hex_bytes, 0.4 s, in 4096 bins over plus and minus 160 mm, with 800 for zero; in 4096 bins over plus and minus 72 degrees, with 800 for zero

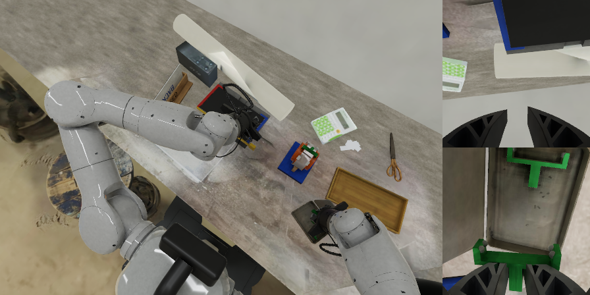R 322 858 76, -2 97 25, -77 14 -62, 11. L 100 705 366, 49 67 55, -72 -5 69, 26. Camera 954, 0 94 34, 100 0 0

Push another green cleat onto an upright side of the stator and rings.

3617EF85E74E6D74E3FFF800800800800800800B48
